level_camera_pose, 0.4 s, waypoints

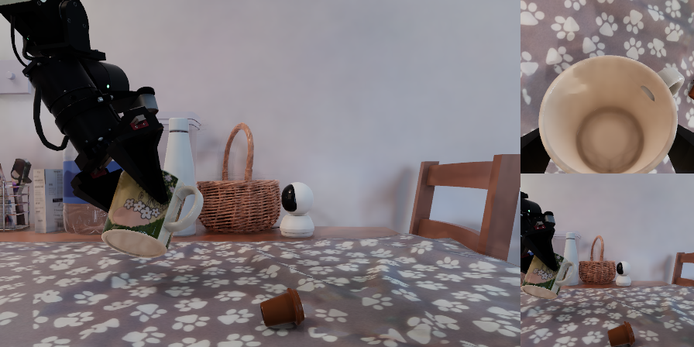R -137 38 405, 54 84 1, 64 -40 -65, 78. Camera 131, 0 0 100, 100 1 0
R466509351554584501564460435078

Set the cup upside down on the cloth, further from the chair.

R459509341545588487584453472037
